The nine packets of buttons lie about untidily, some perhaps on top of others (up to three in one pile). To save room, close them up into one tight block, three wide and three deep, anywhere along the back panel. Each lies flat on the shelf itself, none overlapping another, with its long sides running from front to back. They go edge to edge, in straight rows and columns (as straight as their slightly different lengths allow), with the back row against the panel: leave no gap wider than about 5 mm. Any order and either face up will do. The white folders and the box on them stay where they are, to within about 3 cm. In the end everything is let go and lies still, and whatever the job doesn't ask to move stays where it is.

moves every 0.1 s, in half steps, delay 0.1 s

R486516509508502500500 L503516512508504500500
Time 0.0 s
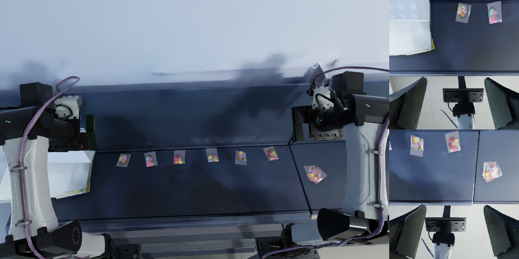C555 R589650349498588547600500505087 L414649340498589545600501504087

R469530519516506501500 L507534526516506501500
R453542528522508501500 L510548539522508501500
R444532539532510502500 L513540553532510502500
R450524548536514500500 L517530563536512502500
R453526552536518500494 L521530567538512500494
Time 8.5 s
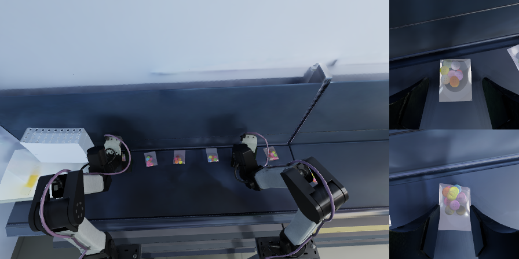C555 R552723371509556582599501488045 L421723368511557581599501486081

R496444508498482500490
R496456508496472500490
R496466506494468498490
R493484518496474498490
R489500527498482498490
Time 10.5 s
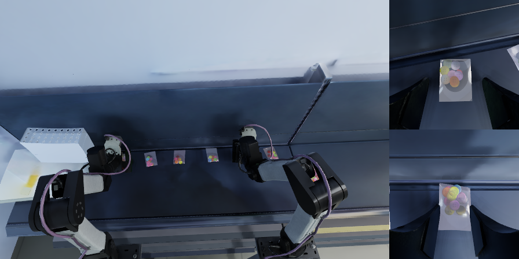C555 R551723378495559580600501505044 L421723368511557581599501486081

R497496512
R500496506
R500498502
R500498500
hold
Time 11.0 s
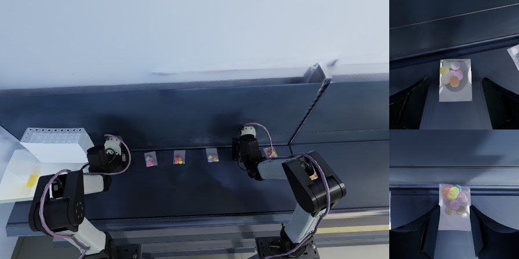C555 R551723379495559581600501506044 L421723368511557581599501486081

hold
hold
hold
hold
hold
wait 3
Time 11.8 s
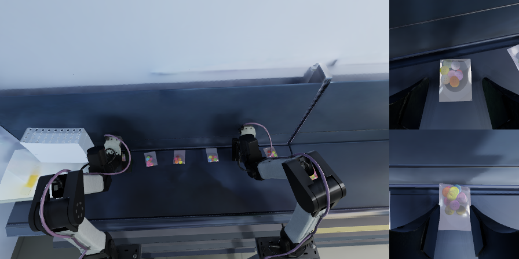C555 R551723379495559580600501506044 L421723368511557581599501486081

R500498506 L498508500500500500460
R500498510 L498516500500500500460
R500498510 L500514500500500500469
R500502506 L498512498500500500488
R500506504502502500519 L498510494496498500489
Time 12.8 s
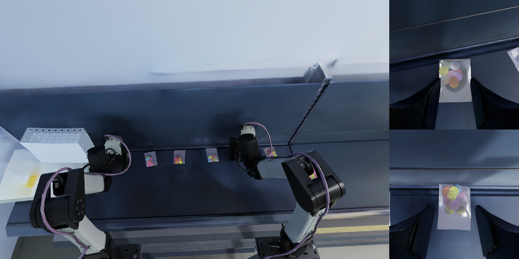C555 R551723379495560580600501506062 L421724369512556582599501485045

R513428481504498500507 L524432499498496498490
R527426481506496500507 L550430506
R529452481502494500500 L554442509500494496490
R541476482498492498507 L564454507498492494490
R549492480496490498506 L564458507498486494490
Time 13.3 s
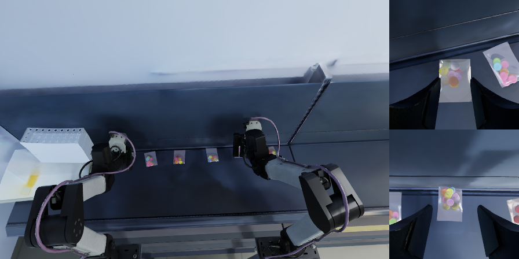C555 R554710379494556582600502506070 L429717367514558580599500483045

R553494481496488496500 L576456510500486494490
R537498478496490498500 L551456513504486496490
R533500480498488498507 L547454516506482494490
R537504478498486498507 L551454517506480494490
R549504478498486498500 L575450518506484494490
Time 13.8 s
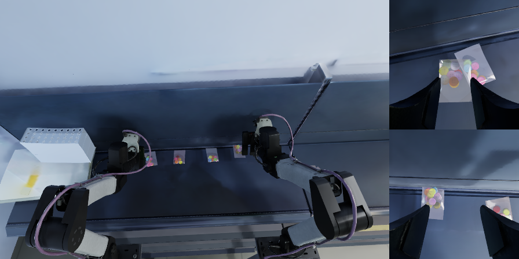C555 R563708379492557582600501509079 L443716365513561578599498485045

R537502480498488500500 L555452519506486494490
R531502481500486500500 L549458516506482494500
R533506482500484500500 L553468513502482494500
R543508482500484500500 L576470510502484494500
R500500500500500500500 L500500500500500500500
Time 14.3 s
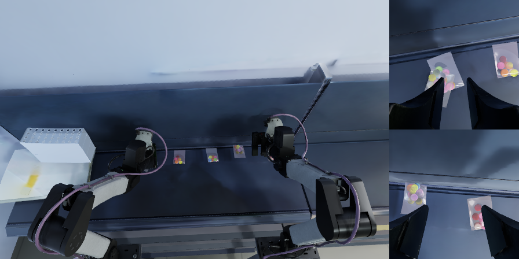C555 R574708379490557581599500512081 L457712366513559580599496487034

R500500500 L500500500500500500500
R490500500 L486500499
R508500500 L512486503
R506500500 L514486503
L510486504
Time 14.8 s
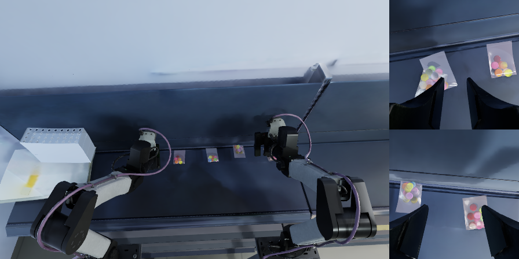C555 R575708379489557581599500514081 L458713366513560579599495488034

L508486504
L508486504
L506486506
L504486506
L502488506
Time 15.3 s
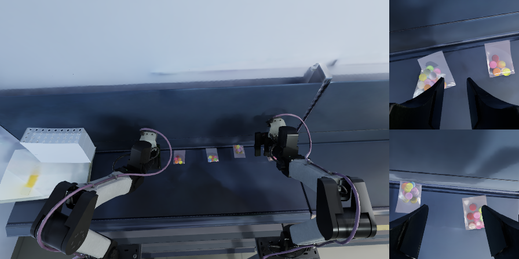C555 R575708379489557581599500514081 L459713365514560579599495487034

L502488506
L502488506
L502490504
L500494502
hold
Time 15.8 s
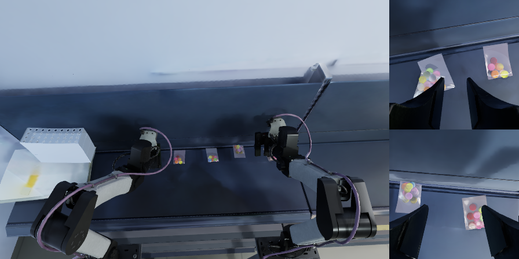C555 R575708379489557581599500513081 L460712366514559580599495487034

hold
R522498497502496500500 L476488491502512504523
R546496492502490498500 L453480484504526506523
R559502489502486498500 L437484477504536510538
R545506486502478498500 L432506467499536512525
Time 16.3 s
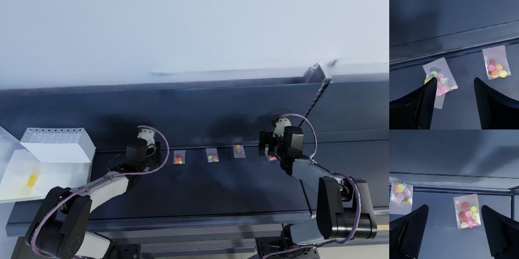C555 R582708379492557582600501510081 L456706367517555582598497482061

R523510485502474498500 L452530458493538512515
R503512484502474498500 L476540459490534508500
R489524487500478498500 L494548466490526504500
R481534487500482498500 L503552472492518502500
R480538491500484498500 L503556474492512502500
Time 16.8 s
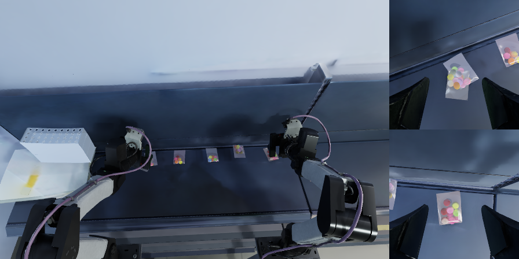C555 R589708378488556582599501514081 L447705365526554580595502468080

R484536493500486498500 L501552482494508500500
R486526497502488498500 L499546488496506500500
R486522499504488498500 L498548490496504498500
R486524497504490498500 L498550490494504498500
R486528495502490498500 L498550490494504498500
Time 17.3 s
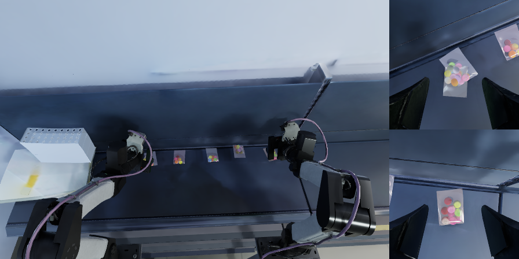C555 R589713377486556581599501516081 L448709364528555579594502465080

R488524495502490498500 L496546490
R488516495502490498500 L497540488
R488512495502490498500 L497534488
R488512495502490498500 L495534488
R486512493500490498500 L495534486
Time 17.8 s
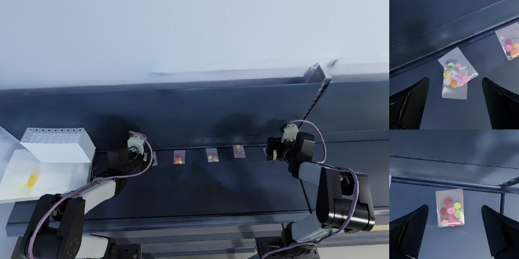C555 R589714378486556582599501516081 L448710364528555579594502465080

R486514493500490498500 L495534486494502500500
R488512493498490498500 L497530488
R492506496500494498500 L498516494
R496502500
hold
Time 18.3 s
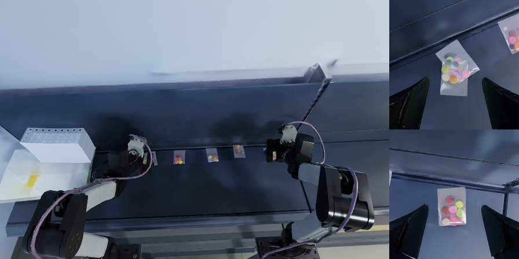C555 R588716377484556581598500519081 L448715362529557577593501464080

hold
hold
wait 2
R498512500 L500514500
R496520500498500502500 L502524502496502500500
R496526498 L502530502
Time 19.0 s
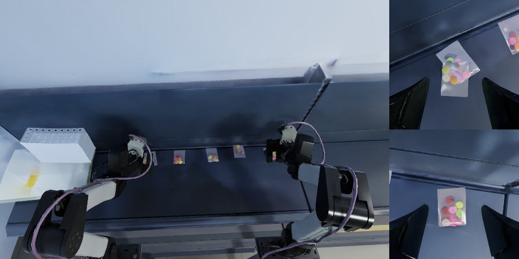C555 R588717377484556581598500520081 L448716362529557577593501464080

R496522500 L502524504496504500500
R496514502 L502514506
R496508504 L502508506
R496508504 L502506506500504498500
R496510502502498502500 L502508504498506498500
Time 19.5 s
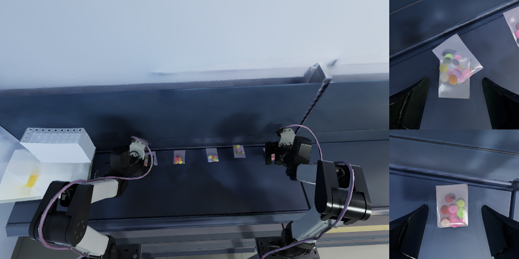C555 R588721376484557581598500520081 L448721362530560574593500462080

R496512502 L502510504
R496510500 L504506504
R498504502 L506500508
L504494508
L504494508
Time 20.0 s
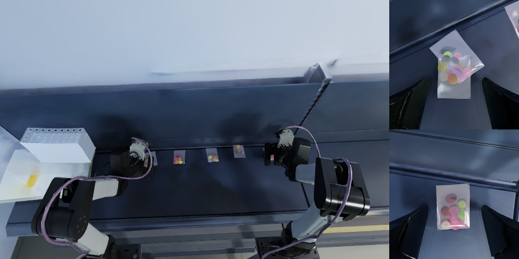C555 R587723377482557581598501521081 L448723362532561573592498461080

L502494508
L502494506
L502494506
L502494506
L502494506
L502494506
L500494506
L502494506
L502494506
L500496504
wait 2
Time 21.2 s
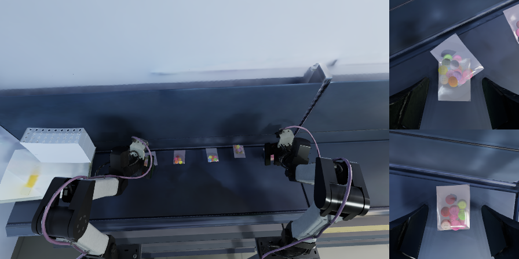C555 R587723377482556581598501521081 L448722363533560573592499460080

hold
L500502500500500500460
L500504500500500500460
L500504500500500500469
L500502500500500500489
L500502500500500500489
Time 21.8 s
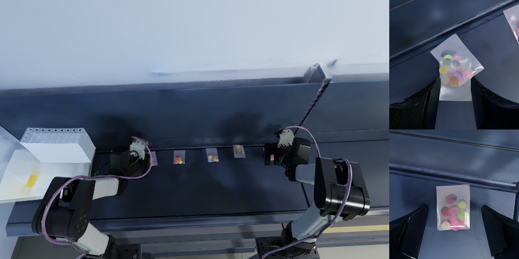C555 R587723377482556581598501521081 L448723363533560573592499460045

L500502500500500500490
L500494500
L500484498
L500464498
L500444498
L526434499500494498490
L552436497498488496490
L553462489494486496490
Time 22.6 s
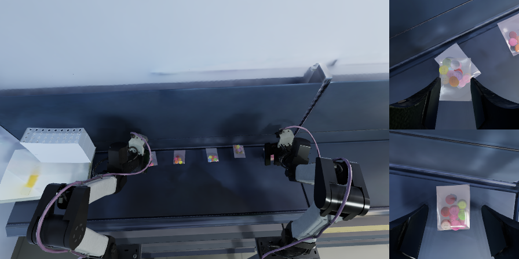C555 R587723377482556581598501521081 L451714365533557575592499460044

L559480485490480496490
L555484491490474496490
L568478497494472496490
L574478502494470494490
L568490501494466496490
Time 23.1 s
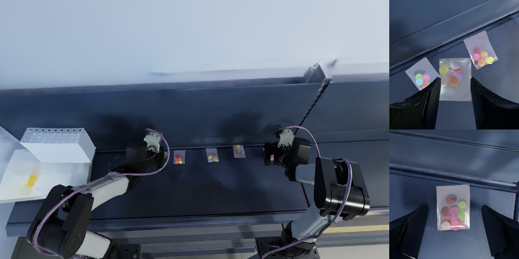C555 R587723377482556581598501521081 L467709364534557575592496461044

L564502499490466498490
L562506499490466498490
L562502501492466498490
L564500501494466498490
L564502499496466498490
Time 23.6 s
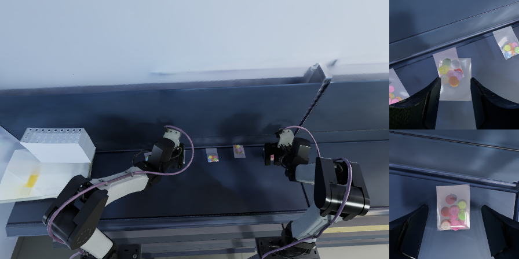C555 R587723377482556581598501521081 L487707365528558577595491471044

L564504499496466498490
L562506499496466498490
L562506501496466498490
L562506501496468500490
L562508499496468500490
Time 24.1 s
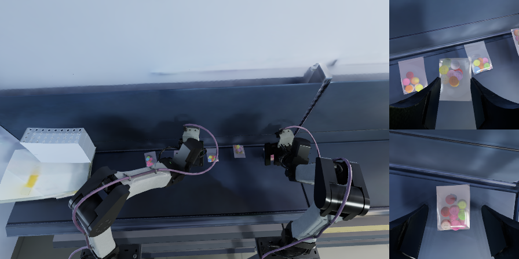C555 R587723377482556581598501521081 L506706367523557579597486481044

L560510499496468500490
L558514497496468502490
L558516497496468502490
L558518497498470504490
L556522497498470504490
